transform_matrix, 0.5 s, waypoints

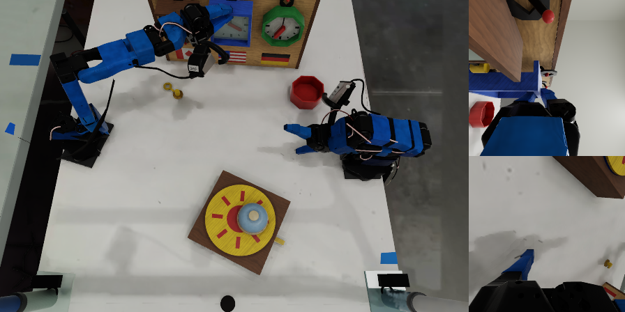R -2 -163 45, 0 60 -80, -4 80 60, 114. L 207 2 220, 56 -83 1, 0 1 100, 6. Camera -258 -45 623, 37 2 -93, 7 -100 0
right matrix: -0.999 -0.039 -0.005 -0.002 -0.034 0.799 0.601 -0.163 -0.020 0.601 -0.799 0.045; gripper: 0.114
left matrix: 0.827 -0.001 0.563 0.207 0.563 0.010 -0.827 0.002 -0.004 1.000 0.009 0.220; gripper: 0.006

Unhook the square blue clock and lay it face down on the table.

left matrix: 0.818 -0.417 0.396 0.118 0.359 -0.167 -0.918 0.014 0.449 0.893 0.014 0.201; gripper: 0.000
